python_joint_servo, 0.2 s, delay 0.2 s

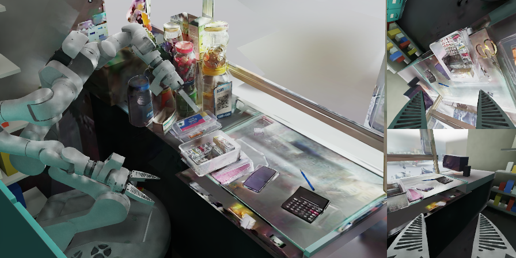R joints -128 3 9 -162 6 -16 6, 337 -262 99, 93 1 -37, 1 -100 1, 119. L joints 10 82 24 -161 24 6 -73, 458 105 246, 68 -27 -68, -12 88 -47, 119. Camera 609 -1489 1236, -8 82 -56, 99 10 0
right.servo_j([-2.229, 0.047, 0.162, -2.831, 0.100, -0.283, 0.109])
right.gripper.move(0.119)
left.servo_j([0.177, 1.430, 0.421, -2.807, 0.417, 0.113, -1.282])
left.gripper.move(0.119)

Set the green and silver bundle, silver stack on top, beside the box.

left.servo_j([-0.183, 1.406, 0.801, -2.801, 0.423, 0.162, -1.297])
